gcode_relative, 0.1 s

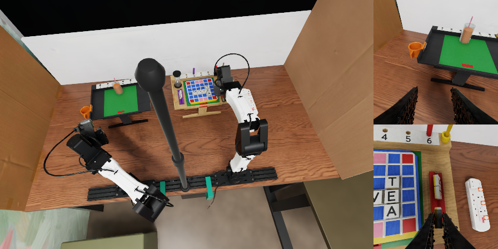R 440 -252 219, 65 -17 -74, -2 -98 21, 8. L 236 386 258, 89 24 -40, 26 -96 1, 37. Camera -194 -10 1011, 48 -3 -88, -10 -99 -2

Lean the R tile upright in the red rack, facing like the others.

T1 G91 G1 X0.7 Y0.0 Z-3.1 A-0.1 B0.3 C0.1 S0.0
T2 G91 G1 X0.0 Y0.0 Z0.0 A0.0 B-0.2 C0.1 S37.6
